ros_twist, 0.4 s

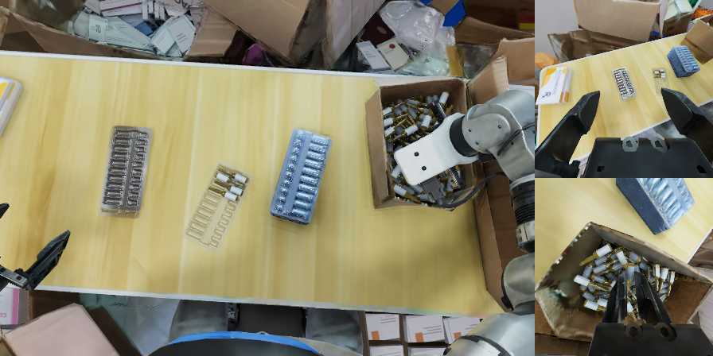R 298 -208 105, 0 33 -94, 85 50 17, 10. L 166 281 207, 75 -32 -58, -37 -93 4, 81. Camera 113 -3 753, 22 1 -98, 4 -100 0

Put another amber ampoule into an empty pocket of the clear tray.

right_twist: {linear: {x: -0.086, y: 0.123, z: 0.075}, angular: {x: 0.65, y: 0.31, z: -0.95}}
right_gripper: {position: 0.003}
left_twist: {linear: {x: 0.000, y: 0.000, z: 0.000}, angular: {x: 0.00, y: 0.00, z: 0.00}}
left_gripper: {position: 0.082}
